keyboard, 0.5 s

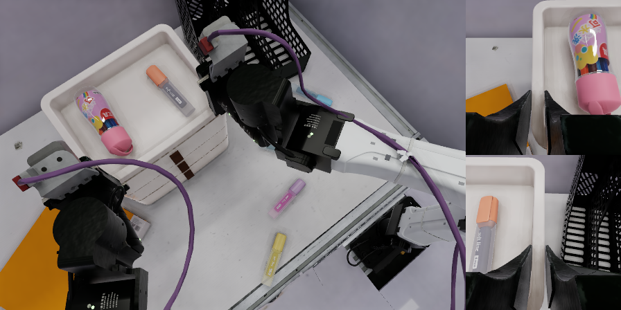R -54 481 287, -60 24 77, 79 0 61, 14. L -252 483 118, -58 22 78, 80 0 60, 14. Camera 753, -1 96 27, 100 1 0

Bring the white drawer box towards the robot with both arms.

R> w1 x14 L> r2 x14
